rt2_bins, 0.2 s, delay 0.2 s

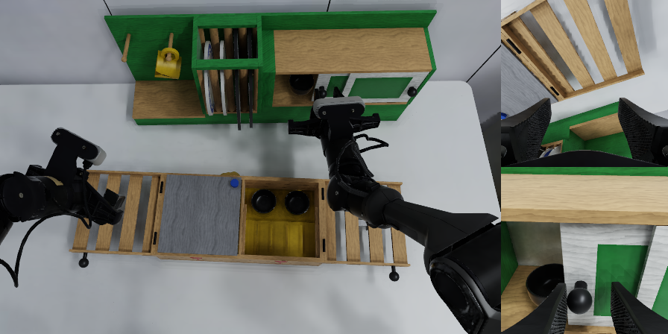R 516 -164 148, 97 2 -24, 3 -100 1, 31. L 340 247 161, 32 -19 -93, 51 86 0, 70. Camera 137 -3 799, 35 -1 -94, -5 -100 0

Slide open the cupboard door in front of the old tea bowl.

0 128 123 128 128 128 129 180 128 128 128 128 128 128 77
